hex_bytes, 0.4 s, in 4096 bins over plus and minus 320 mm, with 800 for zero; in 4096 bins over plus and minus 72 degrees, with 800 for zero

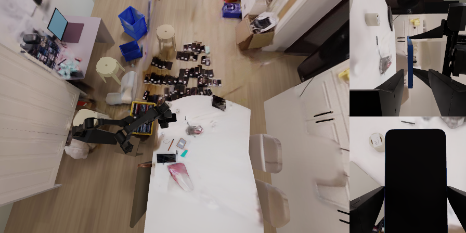R -59 1042 249, 37 93 7, 13 2 -99, 71. L -170 1047 239, 99 -1 14, -1 -100 -1, 30. Camera 1182, 1 97 24, 100 -1 0

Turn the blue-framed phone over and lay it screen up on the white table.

7F183D88D80080080048B81A8037698058077FDA61
